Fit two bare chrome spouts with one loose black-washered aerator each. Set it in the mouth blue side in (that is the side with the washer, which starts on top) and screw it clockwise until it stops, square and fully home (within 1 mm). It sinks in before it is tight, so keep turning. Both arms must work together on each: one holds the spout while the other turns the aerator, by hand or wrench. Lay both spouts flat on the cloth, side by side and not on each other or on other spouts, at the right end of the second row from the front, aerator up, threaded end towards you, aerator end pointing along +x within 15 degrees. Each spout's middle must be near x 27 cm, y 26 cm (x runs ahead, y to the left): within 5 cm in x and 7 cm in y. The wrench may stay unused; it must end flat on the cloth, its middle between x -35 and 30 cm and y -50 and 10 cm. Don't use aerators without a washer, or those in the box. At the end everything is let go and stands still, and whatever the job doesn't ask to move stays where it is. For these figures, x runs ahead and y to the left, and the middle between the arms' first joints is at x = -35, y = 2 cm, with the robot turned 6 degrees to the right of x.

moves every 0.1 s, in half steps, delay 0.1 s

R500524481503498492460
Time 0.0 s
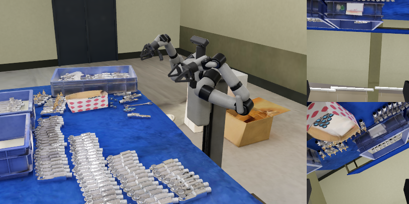C520 R478609765426562473498458409090e549642830 L523611645412539471533504406089e619648642

R500550464506498483460
R502562454509496480468
R502564454508496477489
R502564454506496477500
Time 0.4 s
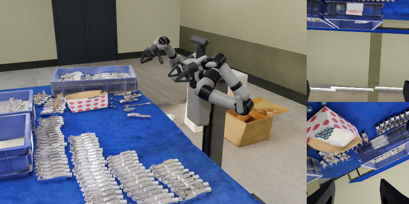C520 R478617759432568475496463407043e547639830 L523611645412539471533504406089e619648642

R502564454508496477500
R502564454507496479500
R502562454507496479500
R501562456507496479500
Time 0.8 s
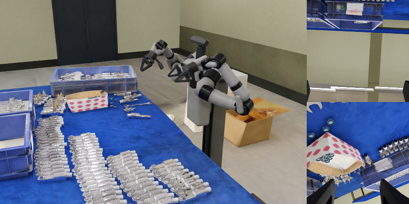C520 R479629750442579478494468405043e542635830 L523611645412539471533504406089e619648642

R501560456507496479500
R502562454509496480500
R501562456509496482500
R501564456509496482500
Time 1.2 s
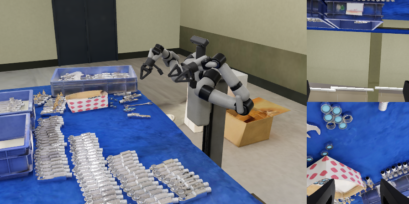C520 R479640741454587481492475404043e535628829 L523611645412539471533504406089e619648642

R501566456511496483500
R503564456511496483500
R503564456511496483500
R502564458511496483500
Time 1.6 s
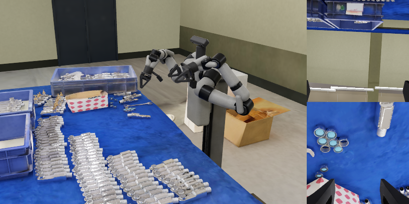C520 R480652732464592486492482402043e525621825 L523611645412539471533504406089e619648642

R500562460511496483500
R500562458511498483500
R500562458511498483500e441450447
R501560462510496484500e448450445
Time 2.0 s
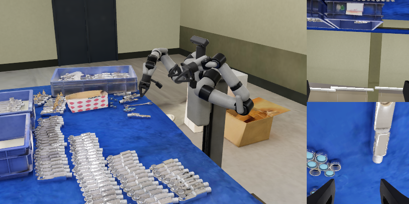C520 R480665724476597492492490401043e514614818 L523611645412539471533504406089e619648642

R498532476507498492500
R497520478504500495500
R497524480505500493500
R499528478503500491500
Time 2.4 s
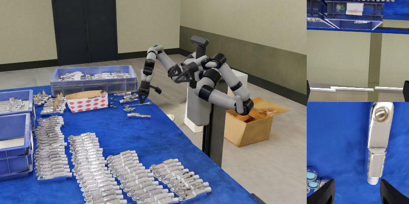C520 R480672719482598497494496400043e507608810 L523611645412539471533504406089e619648642

R503530486503500491500e480474467
R502526488503502492500e485472471
R497512490503500497500
R498508489
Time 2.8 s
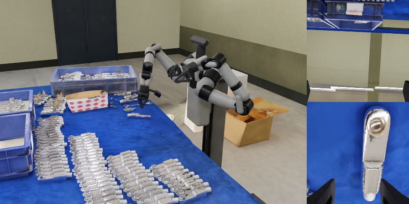C520 R481678717487599500494499400043e503604804 L523611645412539471533504406089e619648642

R495510490501500496500
R499514491e490480475
R499512491502502494500e492476476
R501506498
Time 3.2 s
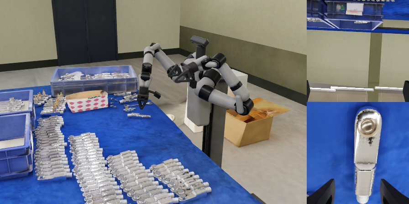C520 R481679714489599501495500400043e501602800 L523611645412539471533504406089e619648642

R497500497
R496498499
R496498499
hold
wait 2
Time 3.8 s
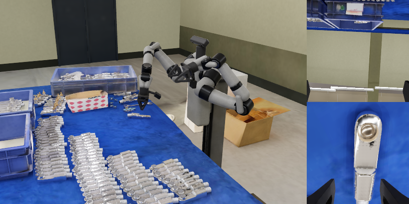C520 R481680714489599502495501400043e501600799 L523611645412539471533504406089e619648642

hold
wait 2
R489514496499502508500
R477528494500502517500
R475536493503502520500
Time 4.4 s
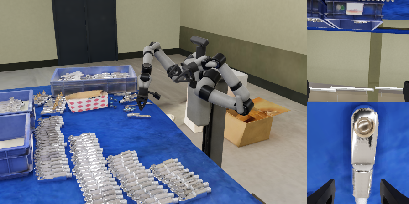C520 R479680713486599501493500400043e500600798 L523611645412539471533504406089e619648642

R485538495503502516500
R491528497502500511500e492490476
R494522500e494488481
R493516502
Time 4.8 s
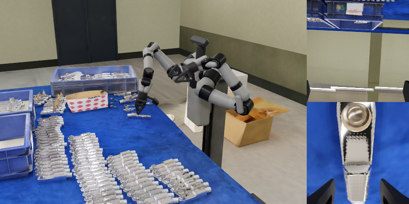C520 R475686712477597502491500400043e498600794 L523611645412539471533504406089e619648642

R487512500
R489508500
R494508500
R494514500
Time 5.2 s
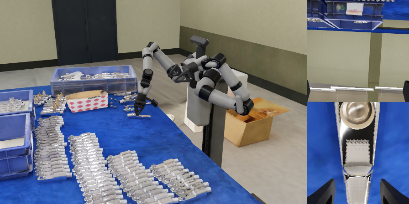C520 R473688712475597502491500400043e498599792 L523611645412539471533504406089e619648642

R493514502e497496490
R497512501e497494490
R499508502
R499504497
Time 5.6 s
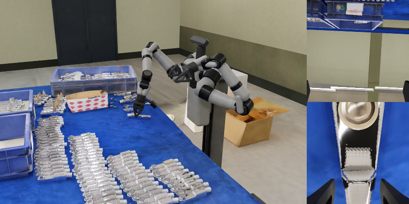C520 R472690712476597502491500400043e497599791 L523611645412539471533504406089e619648642

R500504500
R500504500501500498473
R502504501501500498473
R500502500500498500485
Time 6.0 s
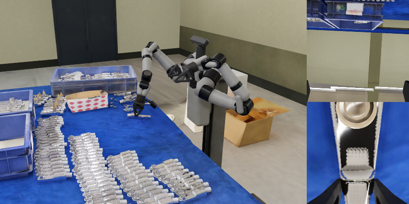C520 R472690712475597502491500400030e497599790 L523611645412539471533504406089e619648642

R502502501500498500489
R504502501500498500489
R502502501500500500489
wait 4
R503480499500496500490 L487508500516496502500
R503460499500492500490 L477514500531494503500
R505450498500480500490 L468524499540492502500
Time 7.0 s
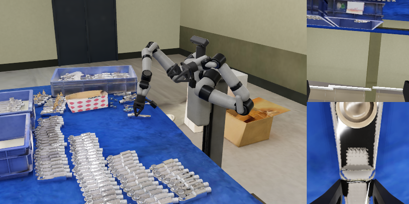C520 R473690712476597502493501400028e497598791 L522610645412539472534511407089e619648643

R499446496499474502490 L468526499540492500500e492510497
R505462491499468502490 L470524502540492500500e491512497
R509474488499464504490 L471516502537492503500
R514482484497460503490 L472514501537492505500
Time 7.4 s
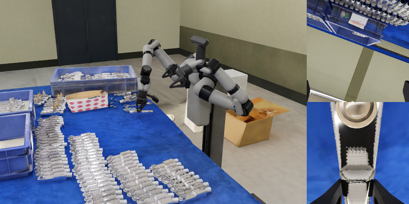C520 R476683712478597498514502401028e500595794 L515615644413545479539537416089e619649642

R514484484497462503490 L470522502540492502500
R516486485499462502490e501508504 L470522502542492502500
R514486486499462502490e499510502 L470522502540492502500
R515486482497462501490 L469522504540494502500
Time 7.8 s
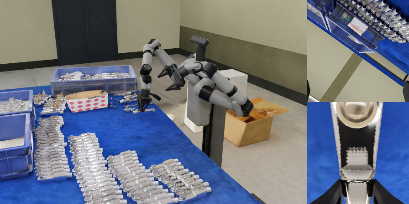C520 R480682710479597492542502409028e500595794 L510617643413548486543559432089e619650642

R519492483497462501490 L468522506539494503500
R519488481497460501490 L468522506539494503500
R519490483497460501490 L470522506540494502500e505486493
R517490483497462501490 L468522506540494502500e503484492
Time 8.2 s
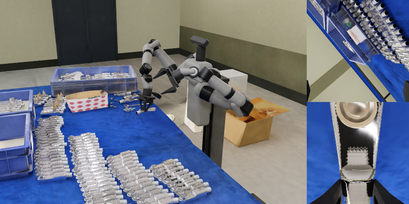C520 R485681707482597486565501424028e500595793 L503621644412548495544576453089e619650642

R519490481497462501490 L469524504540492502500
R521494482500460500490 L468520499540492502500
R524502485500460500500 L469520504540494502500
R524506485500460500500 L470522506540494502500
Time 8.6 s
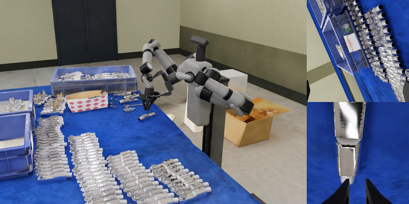C520 R489679704486597481584501445016e499595790 L497624643411546503545587479089e619648640

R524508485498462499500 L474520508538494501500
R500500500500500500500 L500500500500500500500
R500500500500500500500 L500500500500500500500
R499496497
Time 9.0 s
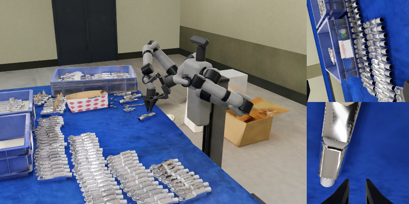C520 R492681703490597479592501460016e498596788 L494626643411545507545589493089e618647639

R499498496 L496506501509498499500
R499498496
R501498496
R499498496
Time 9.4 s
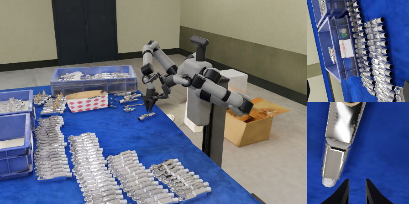C520 R492681703489597479592502461016e498596789 L494626643411545508545589496089e618647639

R499498496
R500490511503512497528
R501484526508522495528
R494484521507516498517
R490490522506516500500
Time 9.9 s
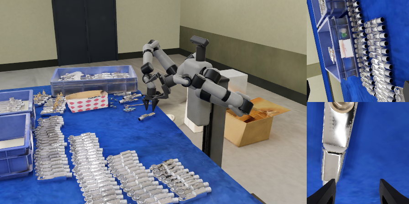C520 R493679705491598482589499455043e499595789 L494626643411545508545589496089e618647639

R495496526508518496500
R493494525507518498500
R491494512504510501500
R494498511504510501500
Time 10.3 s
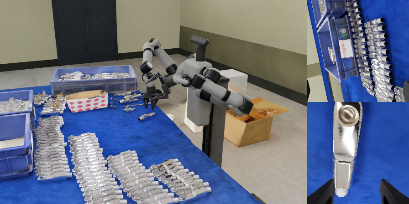C520 R493678709492599487585499447044e500593791 L494626643411545508545589496089e618647639

R495502515504514499500e500510511
R495502519505514498500e501512515
R496502518505514498500
R497502514505512498500
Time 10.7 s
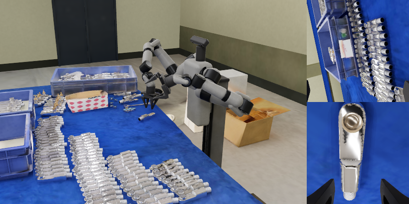C520 R493678712493599490580500441044e500594793 L494626643411545508545589496089e618647639

R494502511503508499500
R494498504
R495498502
R495500502
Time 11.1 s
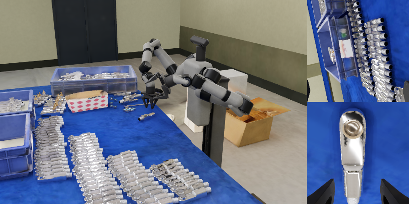C520 R493679713494599491578499438044e500594793 L494626643411545508545589496089e618647639

R495498502
R495498502
R495498502
hold
hold
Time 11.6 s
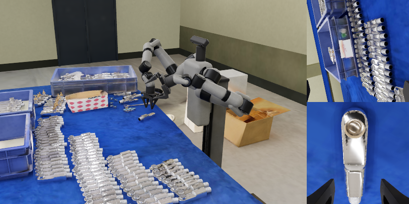C520 R492679713493599492578500437044e500594793 L494626643411545508545589496089e618647639

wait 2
R493516491495500507500
R483532483490500511500
R491528490491498507500
R498526489490498505500
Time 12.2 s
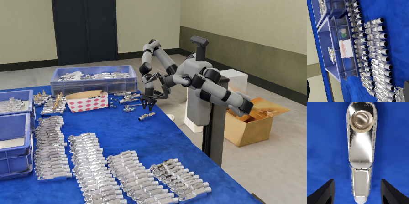C520 R489682712488599489577502436044e500596794 L494626643411545508545589496089e618647639

R492524482487498508500
R495522485490500505500
R504520489
R498514487
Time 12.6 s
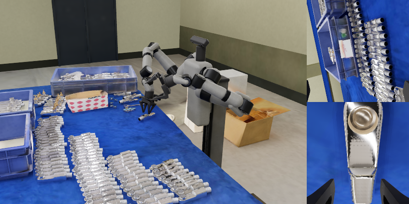C520 R488686710484597484576502435044e499601796 L494626643411545508545589496089e618647639

R497516486e492492480
R500510489e495488483
R498510493
R497508490
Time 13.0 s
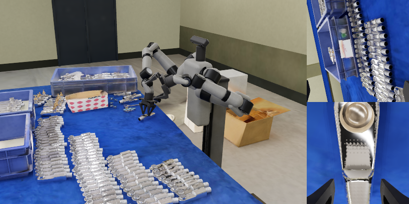C520 R487688708484597483576501435044e498600793 L494626643411545508545589496089e618647639

R498510493
R496510494
R498512493
R500510494e496492488
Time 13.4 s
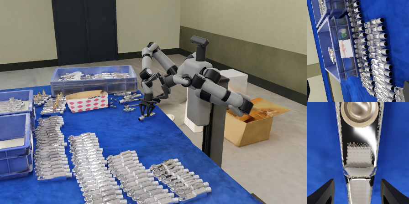C520 R486689708483597483577502436044e497600792 L494626643411545508545589496089e618647639

R502508494e498490489
R501502498500498500472
R501500496497496501472
R503500497498496499484
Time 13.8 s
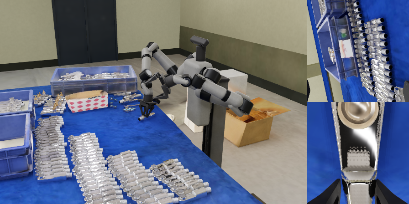C520 R486690707484597482576501435030e497599791 L494626643411545508545589496089e618647639

R503502497500498500488
R503502499500498500489
R503500499500498500489
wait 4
R500480500500498500490 L495504502517500500500
R503462499500494500490 L487510506532500499500
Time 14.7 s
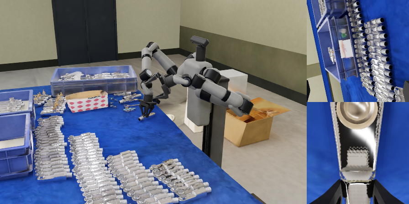C520 R486690707484597482577501436028e497599791 L494626643411545509545589498089e618647639

R501450496500484500490 L485512505540498500500
R503448492497474501490 L486506503540498502500
R507458488497466503490 L487506502540498500500
R512470483497464503490 L485506499540498500500
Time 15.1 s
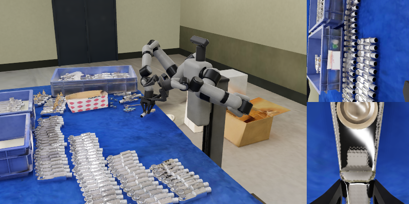C520 R489684707488597481586500448028e498595790 L491630646412542521547586522089e617647638

R519480481499464502490 L485506501540498500500
R521486482500464500490 L485508501540498500500
R526490482500462500490e493510485 L485512499540496500460
R526492482498462499490 L484516498540496500460e498490493
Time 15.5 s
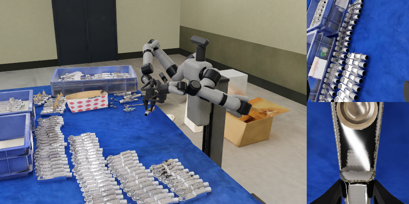C520 R493680704493597478596501473028e498595788 L488633647412535533547575546082e615647636

R528500482498462499490 L484520498540498500465e498490493
R524506485500464500490 L485528501541498498485
R525510484500464500490 L486528503541498498500
R523512483500464500490 L487522502540498500500
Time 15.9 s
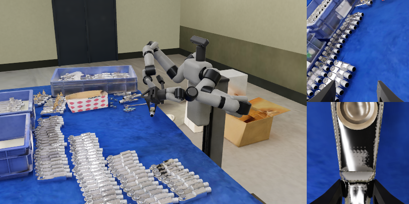C520 R498681701499597476600501500028e497597784 L485638648412526540548557567039e614646635

R525514484500462500490e496494471 L485522499540498500500
R525514484498462499490e496490469 L485522501540498502500
R524516485500464500490 L491510497523498502500
R517516487500468500490 L496498494506498502500
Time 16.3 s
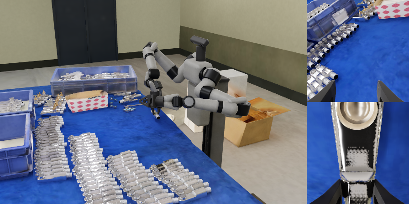C520 R504684697506597477596500527028e495597779 L483644650412516546548536580039e613647634

R512508491500480500490 L499490491
R506510496500488500490 L499490491
R501514496498490499490 L499490491
R501516496498490499490 L499490491
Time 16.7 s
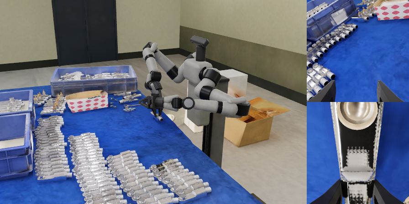C520 R506686696509597478591501541028e495597775 L483644650412515546548534581039e613647634

R503510499e502492490 L498492493
R503510499e502490490 L499494497
R498510499499498502490
R497508497
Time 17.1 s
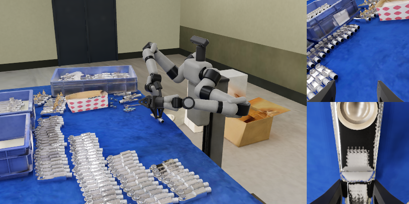C520 R507689696511597479589500545028e494597773 L482643649412515545547535581039e613647634

R495508496499498502490
R495508496
R495504496497500501519
R495502496497502501519
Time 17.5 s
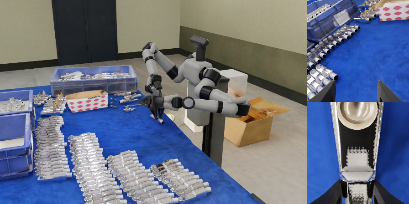C520 R507690696511597479589500546030e494597772 L482643649412514545547535581039e613647634

R494500498498502499515
R496500499
R496500499
hold
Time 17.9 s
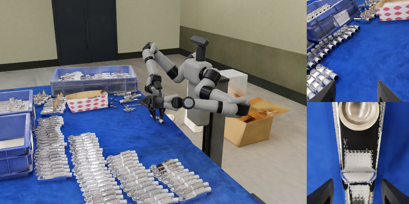C520 R507691696511597479589500546046e494596772 L482643649412514545547535581039e613647634

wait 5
R495472502500504500500
R490444505502508501500
R476448519504520501500
R465462526503528503500
R456482533504536501500
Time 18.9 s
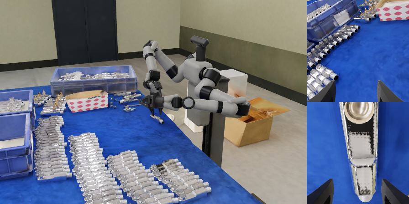C520 R504684698509597478593499537046e496594776 L482643649412514545547535581039e613647634

R452490538506538502500
R452492540506540502500
R450488537506540502500
R448488537506540502500
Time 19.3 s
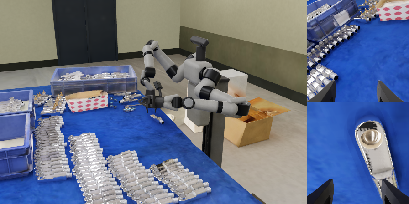C520 R495682705504598480599498511046e497594784 L482643649412514545547535581039e613647634

R448488537506540502500e507510534
R452488538504540501500e507508532
R453490536504540499500
R455494541507540498500
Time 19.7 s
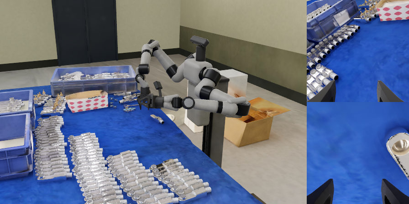C520 R485681712498598482598499482046e498595790 L482643649412514545547535581039e613647634

R449486535506538502500
R450486537506540502500
R454488539506540502500
R453486536504538501500
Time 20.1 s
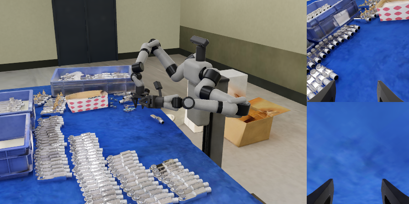C520 R476681720495599488589499455046e500594793 L482643649412514545547535581039e613647634

R449486535504538501500
R447490534502540501500
R451492535503538499500
R451494535501538498500
